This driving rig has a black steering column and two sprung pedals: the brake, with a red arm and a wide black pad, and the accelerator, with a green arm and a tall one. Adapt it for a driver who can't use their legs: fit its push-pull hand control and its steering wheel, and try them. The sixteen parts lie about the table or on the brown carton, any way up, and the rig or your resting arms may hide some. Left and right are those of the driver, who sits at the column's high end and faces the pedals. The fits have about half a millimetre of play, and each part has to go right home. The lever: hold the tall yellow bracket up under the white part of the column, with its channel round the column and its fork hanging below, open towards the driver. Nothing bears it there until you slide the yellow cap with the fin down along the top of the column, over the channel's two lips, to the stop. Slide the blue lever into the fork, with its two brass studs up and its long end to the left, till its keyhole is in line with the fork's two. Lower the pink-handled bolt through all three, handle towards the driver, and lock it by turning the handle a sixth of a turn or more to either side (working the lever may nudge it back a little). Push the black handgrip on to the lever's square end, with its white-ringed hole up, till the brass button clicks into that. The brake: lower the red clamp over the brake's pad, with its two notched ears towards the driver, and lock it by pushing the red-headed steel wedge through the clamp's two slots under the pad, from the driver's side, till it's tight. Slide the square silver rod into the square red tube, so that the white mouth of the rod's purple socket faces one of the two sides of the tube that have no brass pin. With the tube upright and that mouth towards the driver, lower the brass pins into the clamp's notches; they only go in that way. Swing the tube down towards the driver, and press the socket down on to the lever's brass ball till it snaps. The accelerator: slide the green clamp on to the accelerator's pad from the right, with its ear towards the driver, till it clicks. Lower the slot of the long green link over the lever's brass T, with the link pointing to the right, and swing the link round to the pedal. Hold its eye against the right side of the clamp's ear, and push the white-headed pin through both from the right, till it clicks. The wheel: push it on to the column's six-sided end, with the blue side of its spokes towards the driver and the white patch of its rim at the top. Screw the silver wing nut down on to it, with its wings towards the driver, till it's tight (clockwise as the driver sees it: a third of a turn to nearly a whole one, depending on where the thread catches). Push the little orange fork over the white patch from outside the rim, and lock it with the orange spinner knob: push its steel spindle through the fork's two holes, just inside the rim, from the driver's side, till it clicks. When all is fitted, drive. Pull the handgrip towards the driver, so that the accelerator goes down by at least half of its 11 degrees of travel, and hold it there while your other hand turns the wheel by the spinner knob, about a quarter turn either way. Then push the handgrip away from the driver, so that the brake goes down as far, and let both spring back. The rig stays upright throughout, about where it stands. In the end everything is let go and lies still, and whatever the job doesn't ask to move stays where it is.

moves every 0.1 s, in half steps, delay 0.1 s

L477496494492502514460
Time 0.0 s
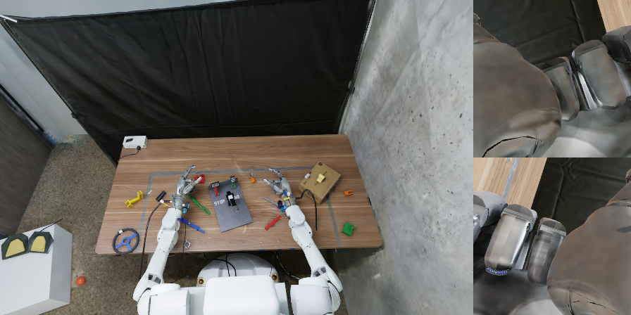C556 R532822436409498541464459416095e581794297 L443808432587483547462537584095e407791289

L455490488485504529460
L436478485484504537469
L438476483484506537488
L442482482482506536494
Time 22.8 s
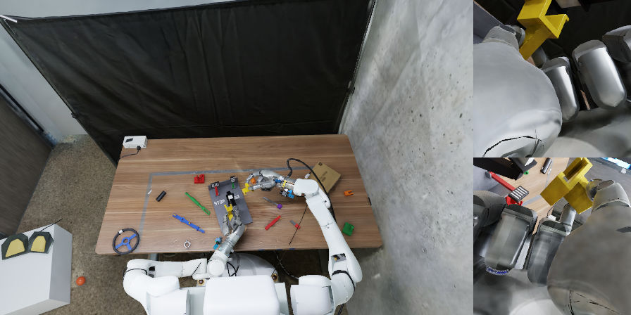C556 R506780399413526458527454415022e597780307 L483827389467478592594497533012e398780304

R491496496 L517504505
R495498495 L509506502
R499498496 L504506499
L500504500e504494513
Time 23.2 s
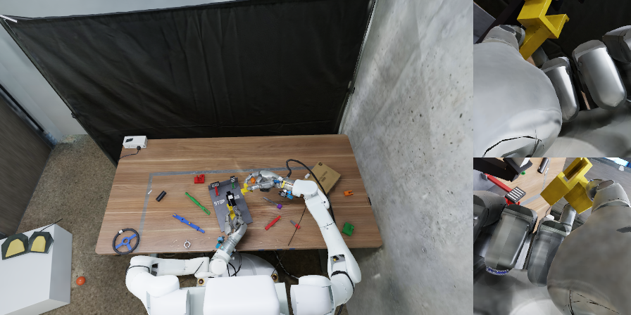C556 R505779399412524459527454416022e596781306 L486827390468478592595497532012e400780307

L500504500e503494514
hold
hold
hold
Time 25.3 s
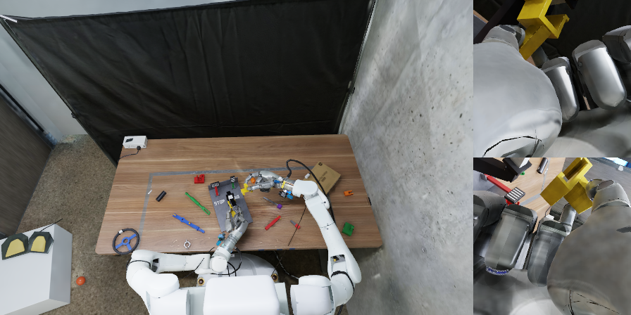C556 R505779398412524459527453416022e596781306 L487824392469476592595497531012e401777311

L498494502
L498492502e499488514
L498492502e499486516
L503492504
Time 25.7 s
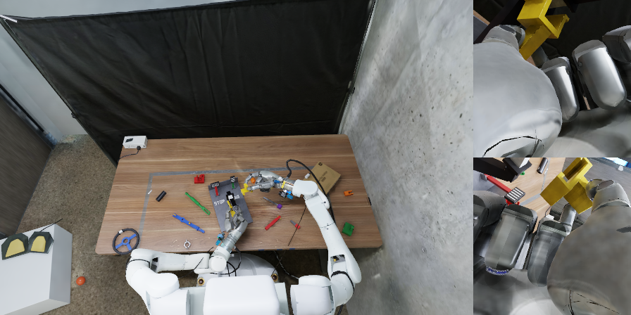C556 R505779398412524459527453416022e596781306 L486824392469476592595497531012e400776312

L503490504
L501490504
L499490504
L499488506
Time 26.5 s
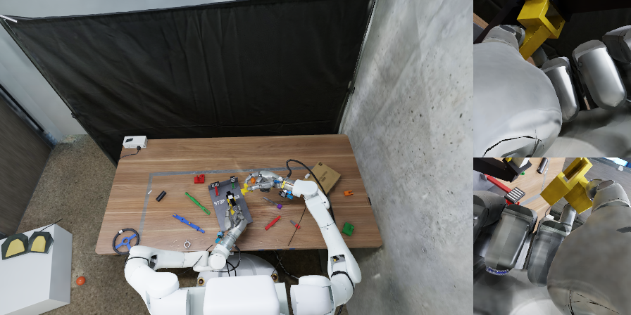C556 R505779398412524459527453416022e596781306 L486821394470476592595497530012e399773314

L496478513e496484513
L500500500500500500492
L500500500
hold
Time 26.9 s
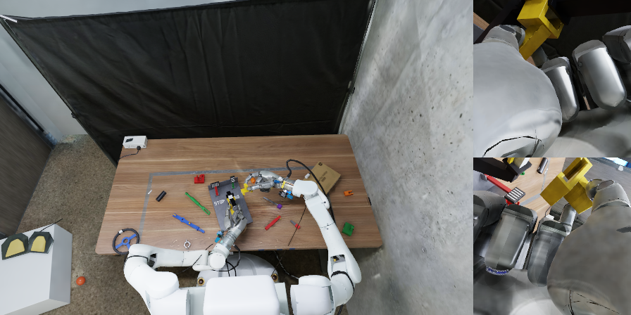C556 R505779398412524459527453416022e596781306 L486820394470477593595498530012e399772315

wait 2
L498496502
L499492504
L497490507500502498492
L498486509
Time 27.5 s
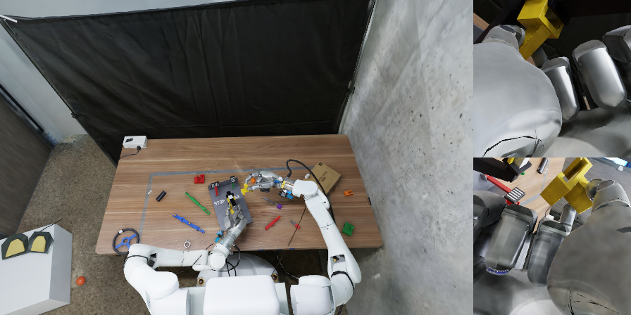C556 R505779398412524459527453416022e596781306 L486820394471477593595498530012e399772315

L498484509
L497488507
L497490507
L497492507
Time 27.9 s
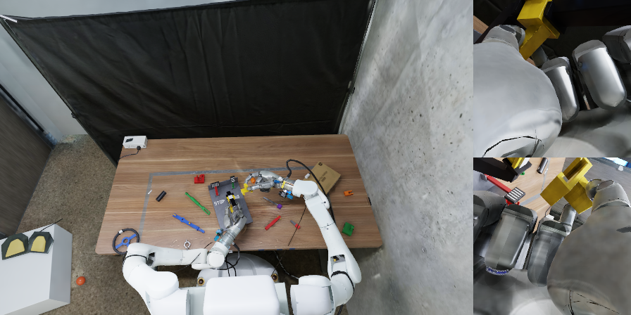C556 R505779398412524459527453416022e596781306 L486818395471477593596497529012e398770316

L499494504
L499494504
L499494504
L499494504
L498496502
L498496502
L498496502
L498496502
hold
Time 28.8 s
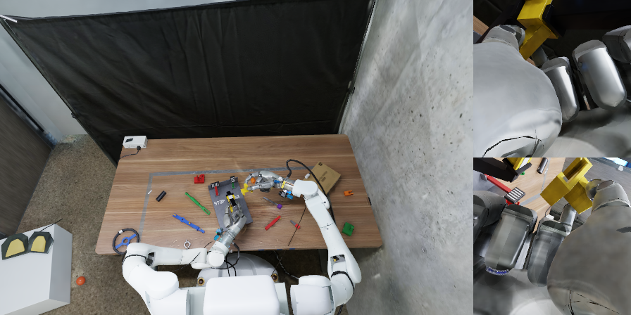C556 R505779398412524459527453416022e596781306 L486818396471478593596497529012e397770316

R474516501
R449532499
R436538495
R455526498
R463522499
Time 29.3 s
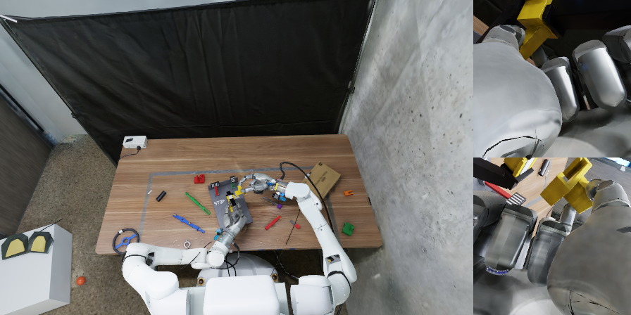C556 R497785398412524459527453416022e593784306 L486818396471478593596497529012e397770316

R467520500
R467520496
R473516497
R479512498
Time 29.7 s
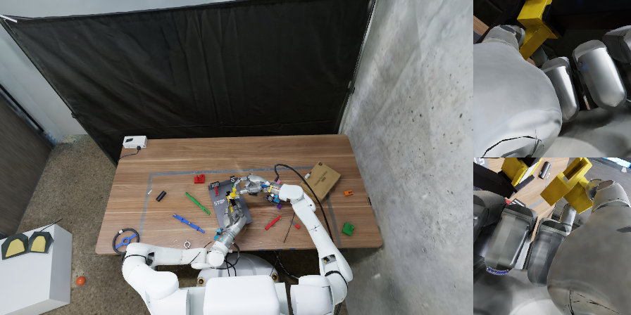C556 R491788398412524459527453416022e590785307 L486818396471478593596497529012e397770316

R483510497
R484508499
R484508499
R486510499
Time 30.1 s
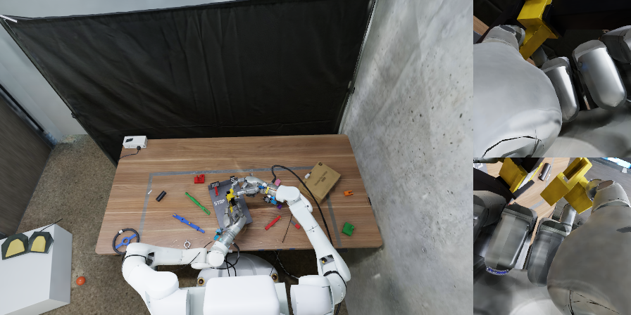C556 R488790397412524459527453416022e588786307 L486818396471478593596497529012e397770316

R486508501
R490506500
R494502501
hold
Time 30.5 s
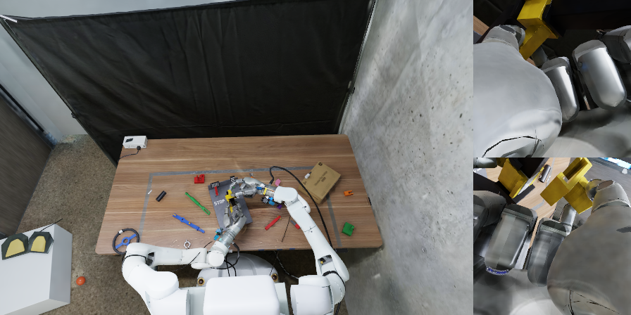C556 R486792397412524459527453416022e587787307 L486818396471478593596497529012e397770316

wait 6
R503510495
R504518491500502500490
R508524488
R506516491
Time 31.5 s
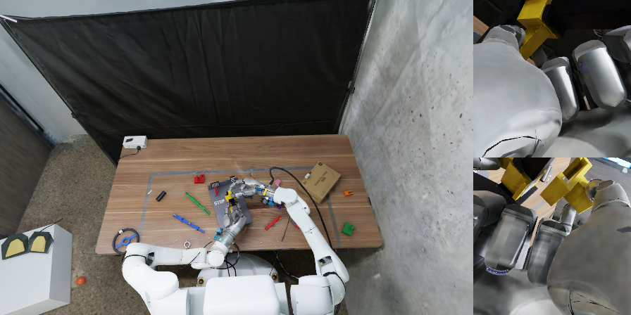C556 R486793396412523459527454415022e587788306 L485818396471478593596497529012e397770316

R505512495
R505512495500502500490
R507516493
R506518491500504498490
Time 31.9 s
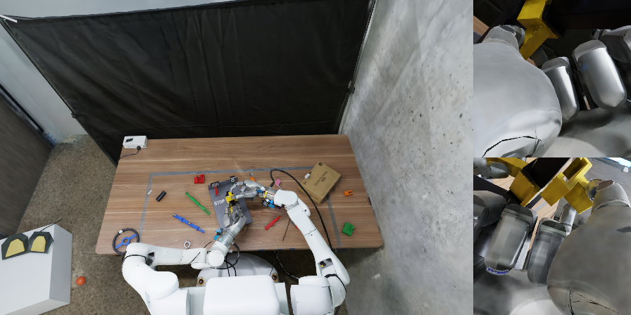C556 R487796395411523460526454415022e587788303 L485818396471478593596497529012e397770316

R507514493
R505508495
R504504497
hold
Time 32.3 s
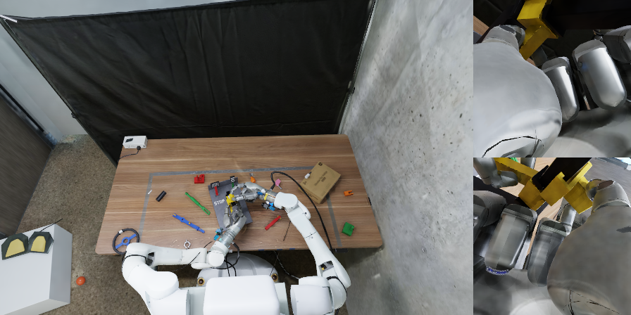C556 R487798394411524461524453415022e588789301 L485818396471478593596497529012e397770316

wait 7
R500502500
R501504504
R499504506
R497504507
R497504505
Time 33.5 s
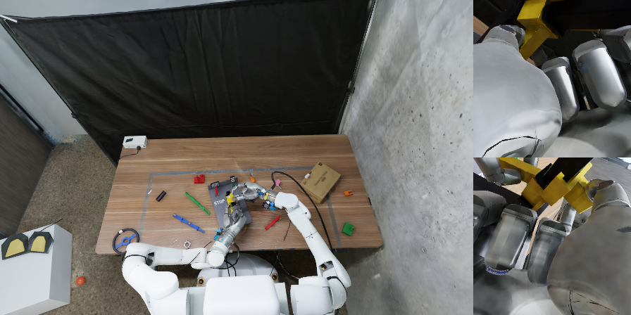C556 R488798395411524462524454415022e588789302 L485818396471478593596497529012e397770316

R495504505
R495504505
R495506507
R496508509
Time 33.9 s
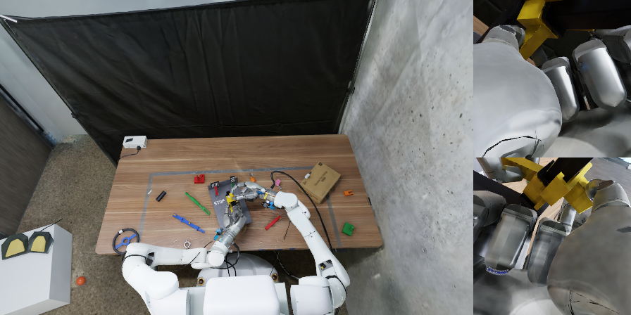C556 R487799396411524462524454415022e587789302 L485818396471478593596497529012e397770316

R494508511
R494510513
R494510513
R496510513
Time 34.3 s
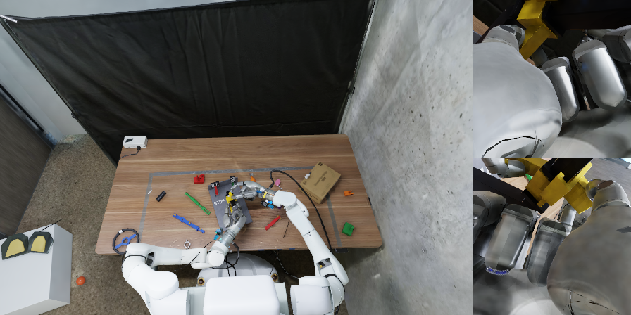C556 R486800398411524461524454415022e586789304 L485818396471478593596497529012e397770316

R496510513
R497512515 L504500497
R500500500500500500490 L506500497
R500500500 L507500495
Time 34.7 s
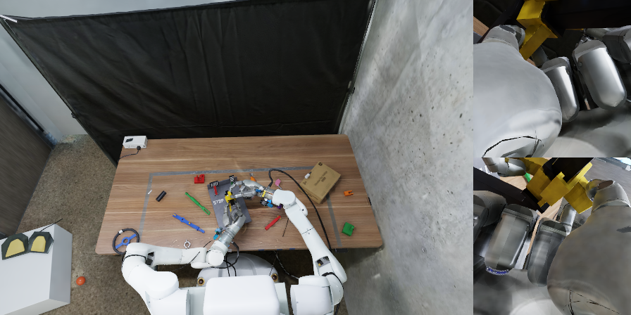C556 R485800399411523461526454415022e585789306 L484818397470477593595498530012e397770316

L509500494
L507502495
L505502495
R497504505 L505500495
R496506509500504498490 L505500495
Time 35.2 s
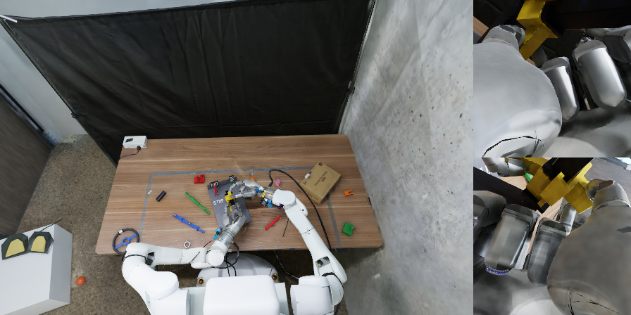C556 R485800399411523461526454415022e585789305 L485817397470477593595498530012e397770316

R496508511502506498490 L505502495
R496510513501506496490 L507502495
R500500500500500500490 L507502495
R500500500 L507502495
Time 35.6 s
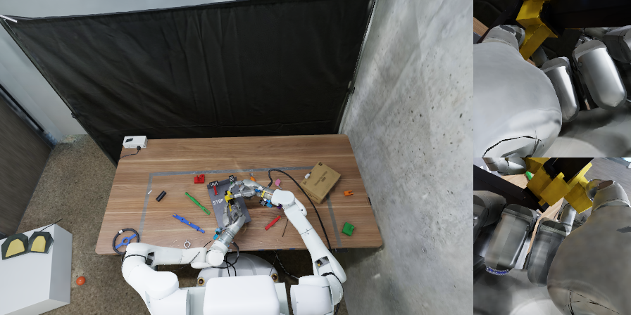C556 R485800399411524462524454414022e584789305 L484817397470477593595497530012e397770316

L507502495
L507500495
L507500495
L502500498500502500528
L498500500500500500528
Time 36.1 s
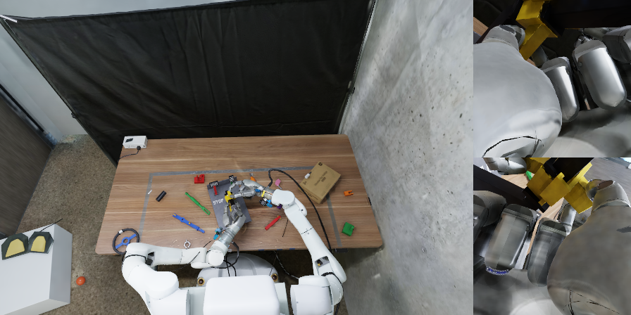C556 R485800399411524462524454415022e584789306 L484817397470477593595497530013e397770316

L498502500498500500520
L496506501
L499508492
L501510482
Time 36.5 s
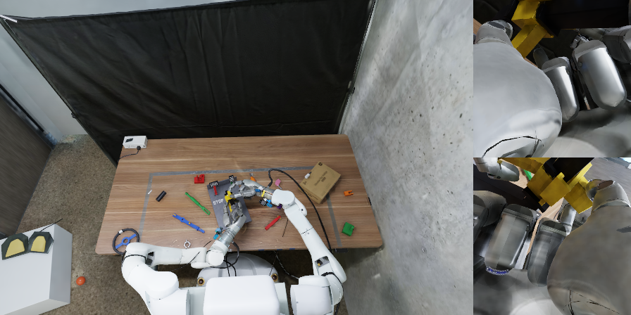C556 R485800399411524461525454415022e584789306 L485817396471477593596497529034e397769316

L507514470
L513516461
R501500504 L514518465
R501500504 L495536474493498505500
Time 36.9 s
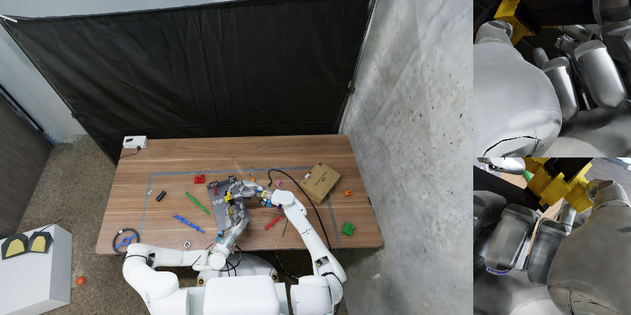C556 R484800399411524461525454415022e584789306 L488814393471475592596494529034e398771315

R503500504 L491538475493498505500
R503500504 L493536475495498505500
R501500504 L494536477493498505500
R501500504 L494538479493498505500
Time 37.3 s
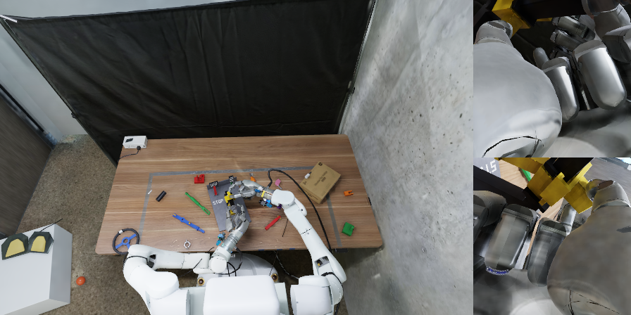C556 R484800399411524461525454415022e584789306 L489815389471475592596494529034e398772315

R503500504 L492536479493498505500
R503500504 L492536481493498505500
R501500504 L489534486493498505500
R501500504 L490532490493498505500
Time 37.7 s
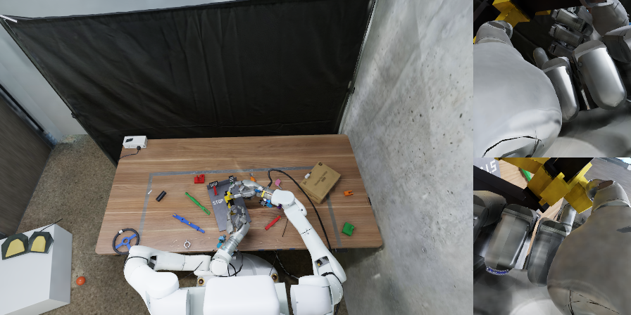C556 R484800399411524461525454415022e584789306 L490816387470475592596494529034e399773314

R503500504 L488532492495498505500
R503500504 L486532492495498505500
R501500504 L486532492493498507500
R501500504 L487532494493498507500
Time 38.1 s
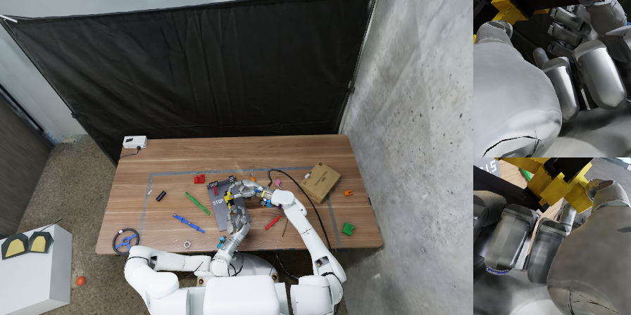C556 R484800399411524461525454415022e584789306 L490816387470475592596494529034e399773314

R503500504 L491522496495498505500
R503500504 L493514497
R501500504 L496508499
R501500504 L496504501
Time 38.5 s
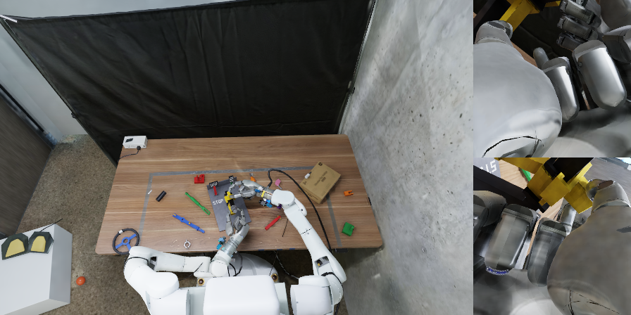C556 R484800399411524461525454415022e584789306 L489819386470477593595497530034e399773313

R503500504 L498502500
R503500504
R501500504
R501500504
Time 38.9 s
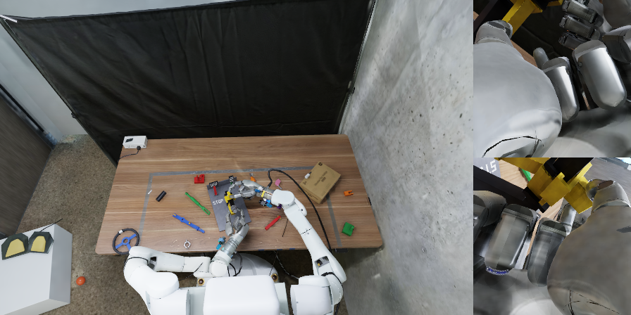C556 R484800399411524461525454415022e584789305 L488820386470477593595498530034e399773313

R501500504502506498490
R500500502501510496490
R500500500501510496490
R500500498501508496490
R498502500502506498490
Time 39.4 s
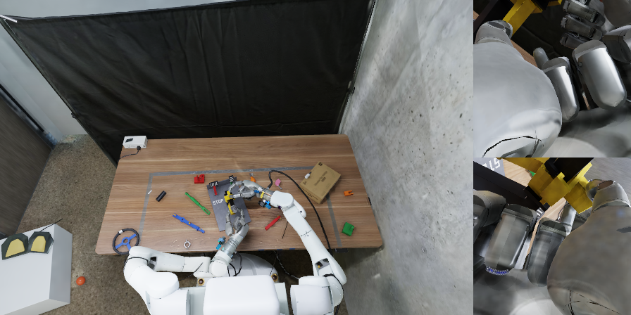C556 R484801399410526466519454413022e585790304 L488820386470477593595498530034e399773313

R498502502
R497504507
R498506509
R496506509
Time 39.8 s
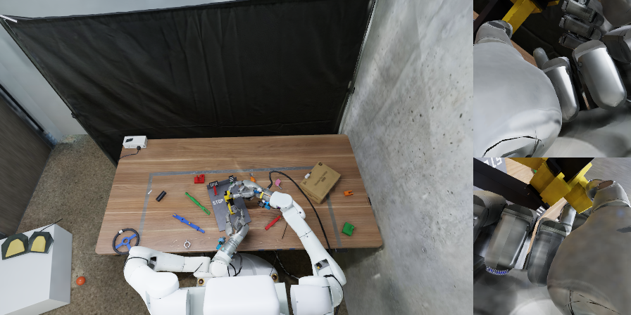C556 R484801400409527468517454413021e584790303 L488820386470477593595498530034e399773313

R498506509
R498506509
R498506509502500500490
R497504505
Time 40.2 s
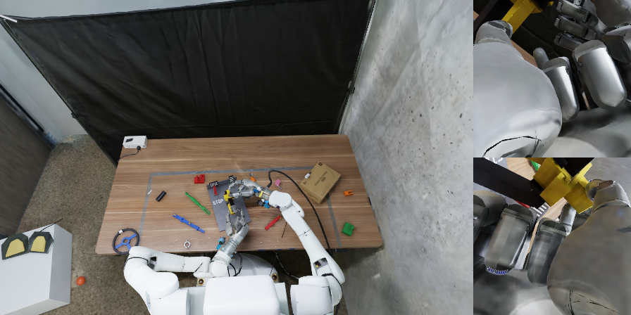C556 R483802402409527468517454413021e583790305 L488820386470477593595498530034e399773313

R499504504
R501504504
R501504504
R501504504
R503504504
R503504504
R503504504
R500502502500502498528
R500500500500500500528
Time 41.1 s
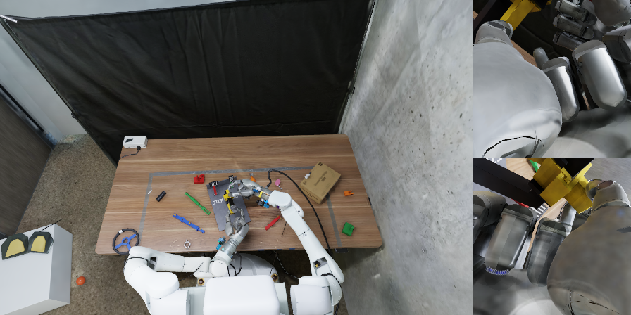C556 R483802402409527468517455412022e583790305 L488820386470477593595498530034e399773313

R500500500500500500521
R498498498
R509494502
R520490507
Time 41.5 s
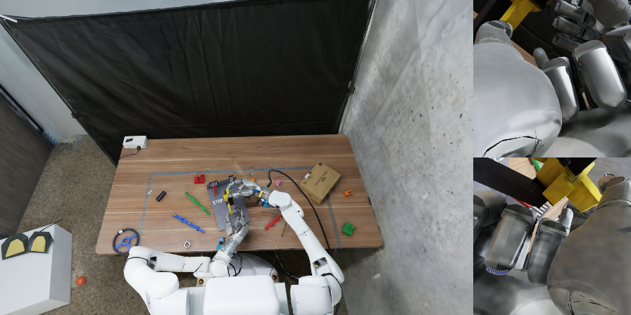C556 R483803403409527468517455412043e583790305 L488820386470477593595498530034e399773313

R520490507
R520492507
R517492503
R517492505
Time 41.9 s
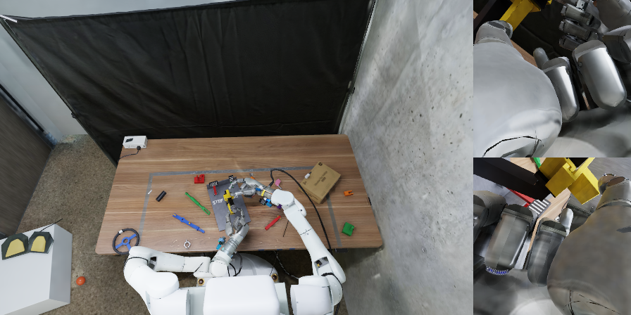C556 R486802404409527468517455413043e584790305 L488820386470477593595498530034e399773313

R515492505
R515492505
R517492505
R515492503
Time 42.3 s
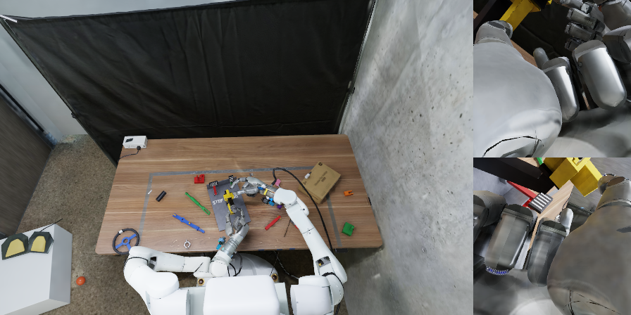C556 R489801405409527468517455413043e585789305 L488820386470477593595498530034e399773313

R509494502
R502496502
hold
hold
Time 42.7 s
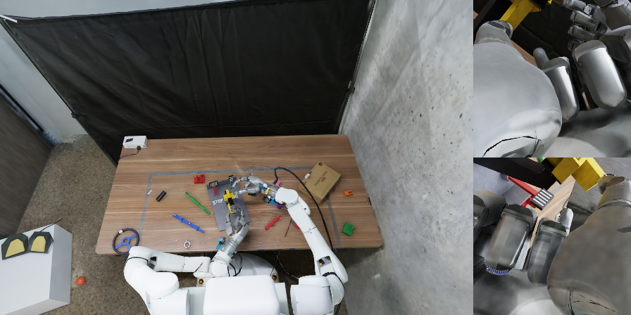C556 R491800405409527469517455412043e586788306 L488820386470477593595498530034e399773313

R500496498
R500496498
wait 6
R523486512506502497500 L491494483491494496505
R545470524511506494500 L482490467482486493505
R554464531513508494500 L483484462482484493500
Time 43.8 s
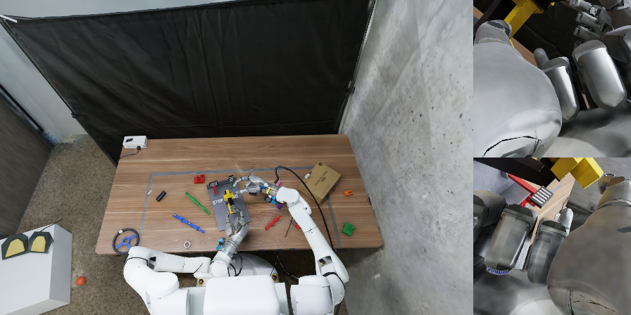C556 R493798406409529469516456412043e587788306 L487819384467481592594498533037e398773313

R554464531513506494500 L485484462482484493500
R557466532513506494500 L483484460480484491500e487516462
R555468533511506494500 L483484462482484491500e488520455
R555468533511508494500 L479486463480482491500
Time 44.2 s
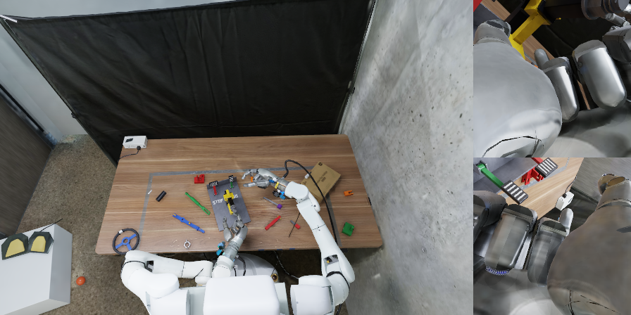C556 R503791412409535476511464407043e592784306 L483816377456495590590499544038e396774309

R557466532513508492500 L479488461478482492500
R554466531513506492500 L484484466482484491500e495518464
R554466531511506494500 L482486471482486489500e496522454
R557466532511508494500 L476492468479484488500
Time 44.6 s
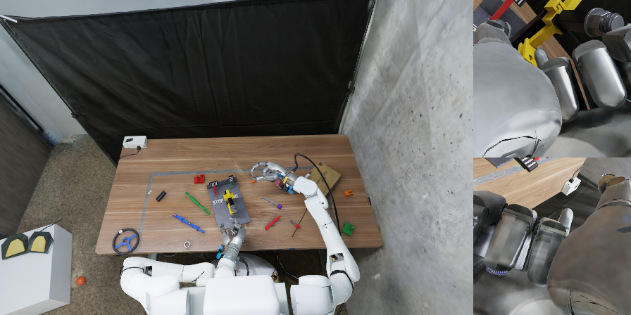C556 R514784418410541482506471404043e596781307 L480814370446510584584501554038e395777304

R555468533511508494500 L474490470482484489500
R532482519508504497500 L474488468479482488500
R512496508 L469488465475480486500e512550398
R502504502 L463494464470476481500
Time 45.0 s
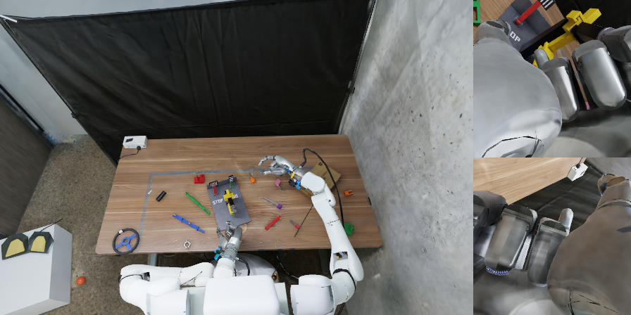C556 R522779422411544488502477403043e598778308 L475813363439526575578504562038e395781296

R502504500 L457502465470474479500
R502504500 L453502478472476479500
R500504500 L452508482471476477500
R500504500 L447506487476476478500e550534407
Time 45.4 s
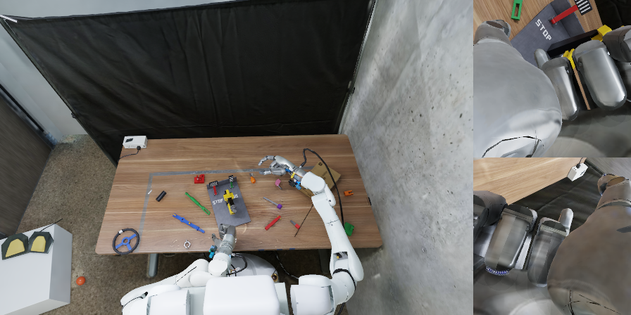C556 R522779422411544488501477403043e598778308 L469813357435549558570509571038e401789276

L445508486475476476500
L444512484475476474500
L439510487477476474500e541514438
L435514492479478473500e503496463
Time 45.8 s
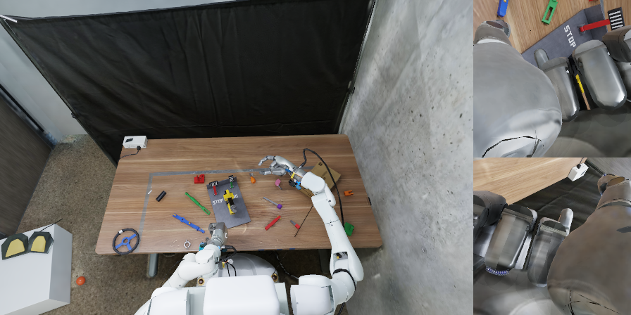C556 R522779422411544488501477403043e598778308 L461815354440569540562510578038e409794262

L430520497479478473500
L425528512481480473500
L425538522484480470500
L422544531487482472500e443460478
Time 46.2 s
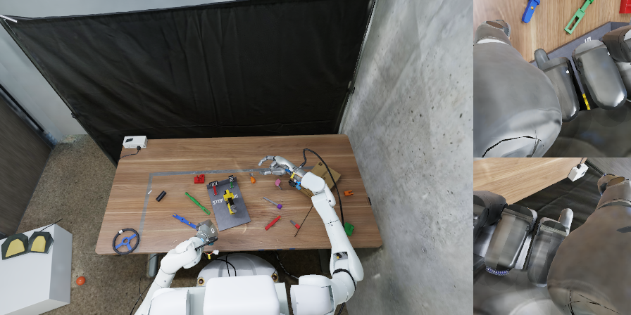C556 R522780422411544488501477403043e598778308 L452819354453586523556508582038e407792257

L428546531489486474500e442460484
L434542526492490481500
L449536522493492485500
L461530519496496487500
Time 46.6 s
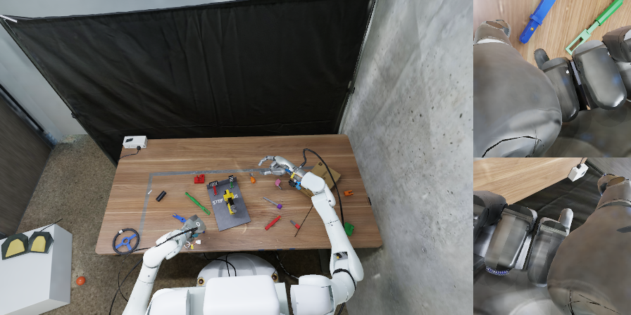C556 R522780422411544488501477403043e598778308 L442826359469594514551504586038e400787254

L467524520498496490500
L471518518499496492500
L480514514497498492500
L482512511497498494500
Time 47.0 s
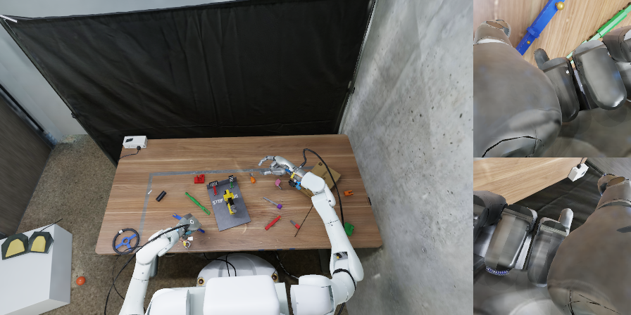C556 R522780422411544488501477403043e598778308 L437831362476596512550502587038e399786255

L482510511499498496500
L483510509499498496500
L485510509499498496500
L485510509499498496500
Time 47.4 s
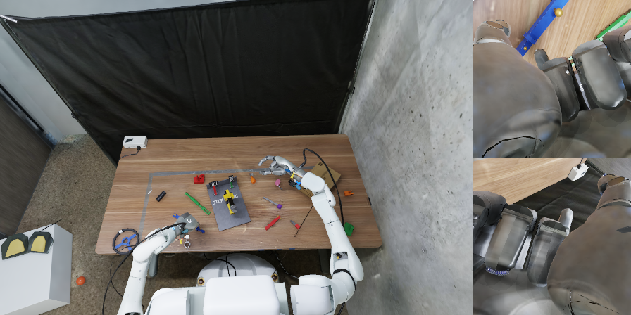C556 R522780422411544488501477403043e598778308 L435833364479597511550501587038e398786256

L489506506
L491502504
L494500503
L494500501
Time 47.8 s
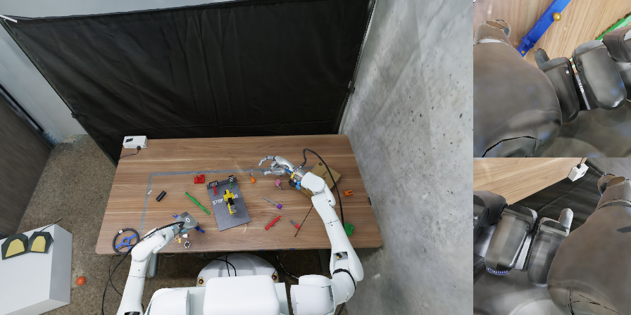C556 R522780422411544488501477403043e598778308 L434833365481598511549500587038e398786257

L496500501
L496502501
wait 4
L502516520500500500496
L504530542
L509534549498500498500
L512528545
L511522537
